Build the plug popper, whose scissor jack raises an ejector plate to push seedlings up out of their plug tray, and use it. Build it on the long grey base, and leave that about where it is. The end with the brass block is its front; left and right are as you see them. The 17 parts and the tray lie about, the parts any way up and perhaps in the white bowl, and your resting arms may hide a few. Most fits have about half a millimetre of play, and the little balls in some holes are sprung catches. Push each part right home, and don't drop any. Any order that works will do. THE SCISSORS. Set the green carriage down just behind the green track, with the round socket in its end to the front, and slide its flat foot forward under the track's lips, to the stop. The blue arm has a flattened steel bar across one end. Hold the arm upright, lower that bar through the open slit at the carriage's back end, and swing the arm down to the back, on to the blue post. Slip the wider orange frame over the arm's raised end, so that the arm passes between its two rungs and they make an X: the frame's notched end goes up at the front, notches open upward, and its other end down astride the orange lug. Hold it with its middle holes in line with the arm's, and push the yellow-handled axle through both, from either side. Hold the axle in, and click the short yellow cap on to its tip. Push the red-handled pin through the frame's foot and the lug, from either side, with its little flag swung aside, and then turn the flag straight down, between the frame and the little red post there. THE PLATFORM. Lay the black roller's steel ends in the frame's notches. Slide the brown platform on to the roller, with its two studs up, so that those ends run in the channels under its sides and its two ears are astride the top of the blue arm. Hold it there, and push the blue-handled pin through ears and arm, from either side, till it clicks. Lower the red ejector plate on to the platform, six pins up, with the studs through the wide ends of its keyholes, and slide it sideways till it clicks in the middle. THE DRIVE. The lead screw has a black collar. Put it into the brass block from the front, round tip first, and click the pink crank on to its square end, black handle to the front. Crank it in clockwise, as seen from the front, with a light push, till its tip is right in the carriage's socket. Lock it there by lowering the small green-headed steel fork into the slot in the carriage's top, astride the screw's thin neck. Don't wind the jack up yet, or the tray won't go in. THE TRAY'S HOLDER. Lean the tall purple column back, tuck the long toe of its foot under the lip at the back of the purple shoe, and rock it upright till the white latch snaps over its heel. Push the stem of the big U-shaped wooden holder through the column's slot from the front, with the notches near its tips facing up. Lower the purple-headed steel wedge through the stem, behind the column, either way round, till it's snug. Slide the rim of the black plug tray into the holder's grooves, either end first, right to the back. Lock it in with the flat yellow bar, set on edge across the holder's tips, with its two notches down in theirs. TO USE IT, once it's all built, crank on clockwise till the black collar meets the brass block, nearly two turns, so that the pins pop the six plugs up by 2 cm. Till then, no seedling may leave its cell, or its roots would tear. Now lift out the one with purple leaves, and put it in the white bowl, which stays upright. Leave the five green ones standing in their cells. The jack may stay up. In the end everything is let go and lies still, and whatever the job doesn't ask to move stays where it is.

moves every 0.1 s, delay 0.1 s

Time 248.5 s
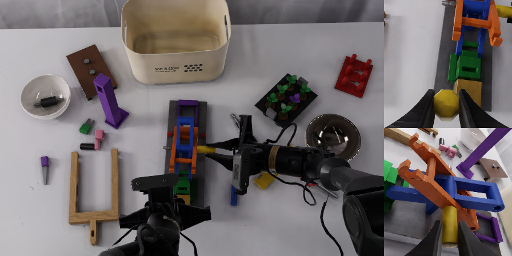C563 R508723350415542533504443582014 L486718319499581558599494511022

L480519502483481498490
L482518500483482497490
L485517499483482495490
L488516499483482494490
L491515499483482493490
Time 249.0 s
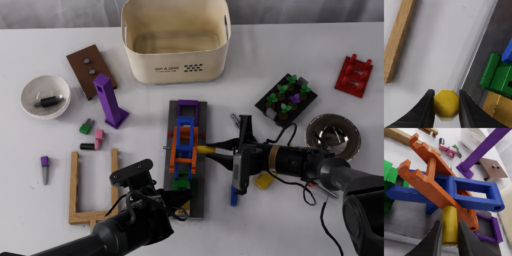C563 R508723350415542533504443582014 L478725320491592538592493539022

L493514498483483492490
L496512499484483490490
L499510500484484489490
L502507502485484488490
L504506503486485487490
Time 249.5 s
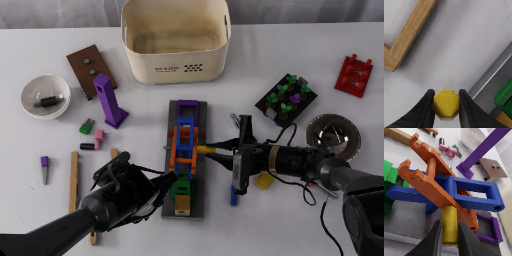C563 R508723350415542533504443582014 L474729321498598517577491563022

L507503505486485485490
L508502508487485484490
L509499511488485483490
L510497513489485483490
L510494516491485482490
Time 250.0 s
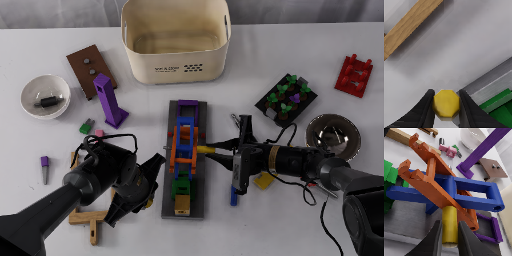C563 R508723350415542533504443582014 L475730324516599503558488581022

L511492519492485481490
L510490523493486480490
L509488526494486479490
L507485529496486479490
L506483531498486479490
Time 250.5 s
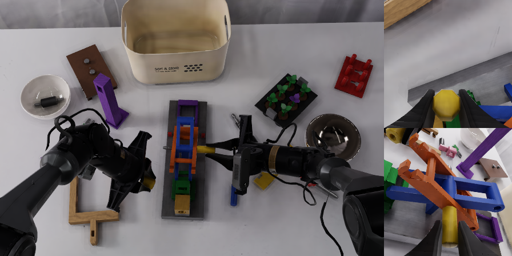C563 R508723350415542533504443582014 L476727334540591502533483593022

L506488522499491485490
L504488521500493487490
L503489519500494488490
L502488520500494488490
L502489518500494490490
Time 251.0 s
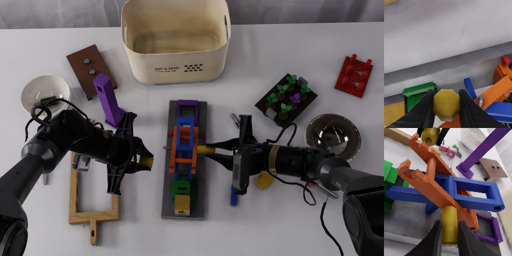C563 R508723350415542533504443582014 L476722343556582510515478597022

L503492512500497493490
L506498508500499494490
L508502507500499495490
L509504507500499495490
L509504508501499495490
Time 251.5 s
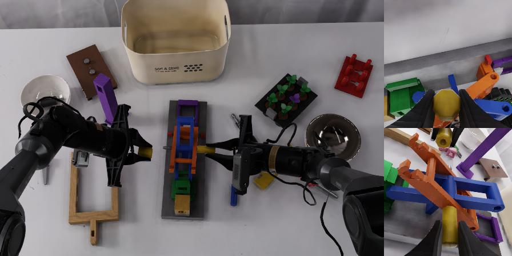C563 R508723350415542533504443582014 L476721347561578513507478597022

L508505510502498495490
L508505510502498495490
L506504508501498496490
L505503505
L503502503
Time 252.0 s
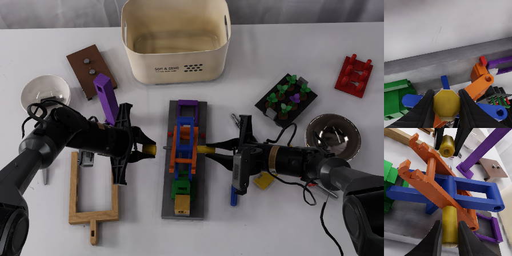C563 R508723350415542533504443582014 L477723349564575516504476597022

L503501503
L503501503
L503501502
L503501503
L503501503
L503501503
L503500503
L503500503
L502500502
L502499502
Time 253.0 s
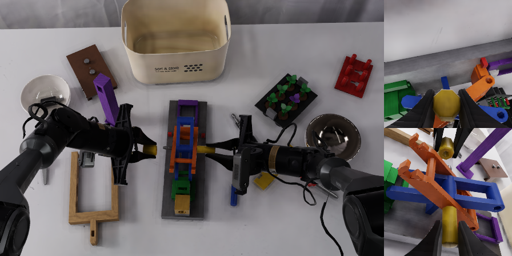C563 R508723350415542533504443582014 L478723349564575516503477597022

L502499502
L502499502
L502499502
L502499502
L502500502
L501500502
hold
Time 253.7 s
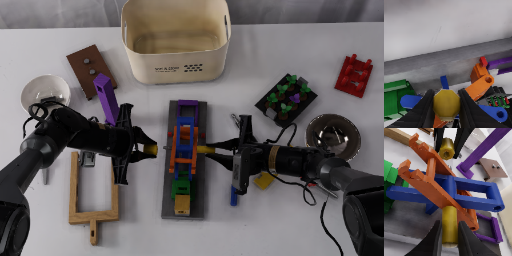C563 R508723350415542533504443582014 L478723349565575516503477597022

hold
L501499501
L503500503
L505502504
L507504505501500501490
L508505504
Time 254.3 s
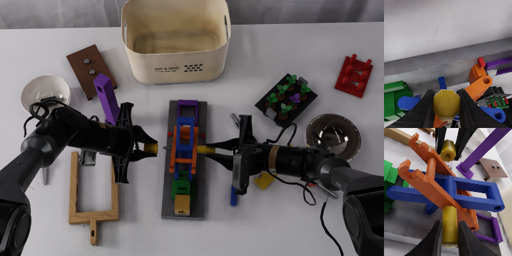C563 R508723350415542533504443582014 L478724350565574516503476597021

L509504504
L507503502
L505501501
L503501500
L503500500
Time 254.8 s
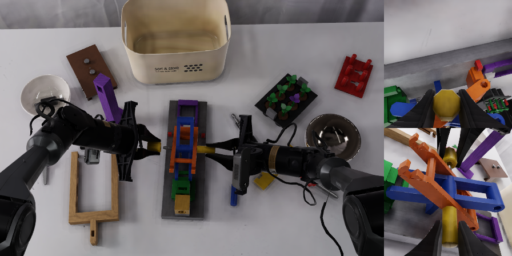C563 R508723350415542533504443582014 L480725352564575517504475597021

L503500499
L503500499
L503500499
L503500499
L503500499
L502500499
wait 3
L503500500
L506500499
L509500499
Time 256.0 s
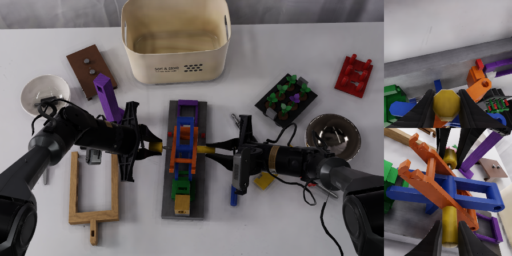C563 R508723350415542533504443582014 L481725352564575517503476597021

L509500499
L506500500
L503500499
hold
hold
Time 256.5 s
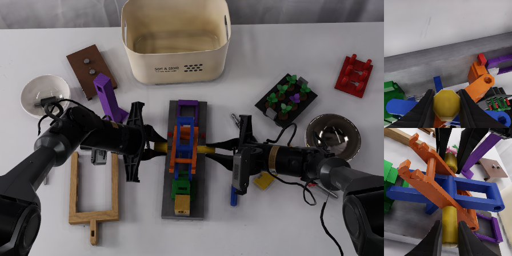C563 R508723350415542533504443582014 L483725352564575517503475597021

hold
R498500499 L504500500
R497500499500501500490 L508500499
R496500499 L508500499
R496501499 L508500499
R497501499 L510500499
R497501499 L510500499
R497501499 L507500499
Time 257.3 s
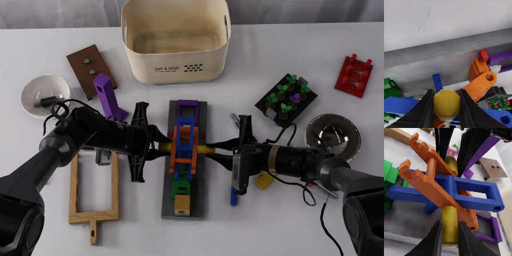C563 R508723350416542533504443582014 L486725352564575517503476597021

R497501499 L506499499
R497501499 L507499498
R497501499 L507500498
R499501499 L504500498
R501501498 L502500498
R501501498 L502500498
L502500499
hold
L502500499
L502500499
L502500499
